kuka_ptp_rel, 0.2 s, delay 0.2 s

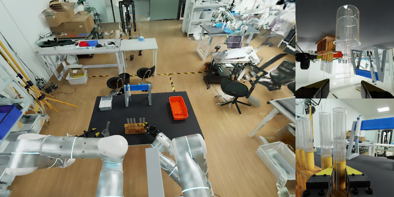R joints -16 110 -47 124 -30 102 -64, 632 12 105, 78 62 -3, 62 -78 0, 18. L joints 109 93 68 108 -36 19 -108, 553 445 160, 57 -81 -14, 82 57 0, 44. Camera -112 23 1243, 69 -5 -72, -8 -100 -1

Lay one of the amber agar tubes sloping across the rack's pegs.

R: PTP_REL {A1 -0.14, A2 -0.67, A3 -0.61, A4 0.88, A5 -0.24, A6 1.46, A7 0.40}
R: GRIP(0.0)
L: GRIP(45.2)
